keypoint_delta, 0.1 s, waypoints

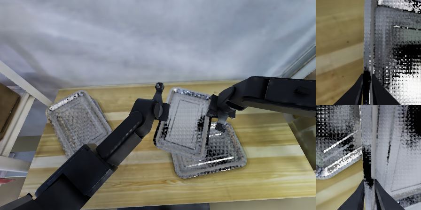R 219 545 264, -24 97 8, -92 -25 31, 16. L 18 542 272, 35 87 34, 92 -25 -30, 14. Base. Camera 646, -1 87 50, 100 1 0

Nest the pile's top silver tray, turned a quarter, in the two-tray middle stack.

R516504451490496513522503511 L517503510501504480530497479 B500500500
